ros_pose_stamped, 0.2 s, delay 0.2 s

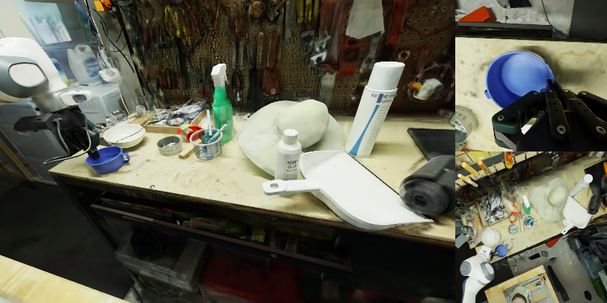R 433 25 38, 0 -11 -99, -1 99 -11, 6. Camera 63 -571 365, 79 27 -55, 27 -96 -8
pose: {position: {x: 0.4329, y: 0.0255, z: 0.0384}, orientation: {x: -0.005, y: 0.998, z: -0.055, w: 0.000}}
gripper: {position: 0.0061}

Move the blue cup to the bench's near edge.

pose: {position: {x: 0.4287, y: 0.0265, z: 0.0622}, orientation: {x: 0.004, y: 0.999, z: -0.055, w: 0.000}}
gripper: {position: 0.0001}
